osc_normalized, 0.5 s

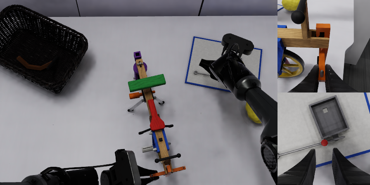R 468 -230 69, 39 -25 -89, -45 -89 5, 20. L 176 -17 92, 21 -86 -46, -97 -24 1, 7. Camera 28 14 931, 40 0 -92, 1 -100 0

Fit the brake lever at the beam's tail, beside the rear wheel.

[0.000, 0.000, 0.000, 0.000, 0.000, 0.000, 0.59, 0.009, 0.005, -0.003, 0.002, -0.010, 0.000, 1.00]
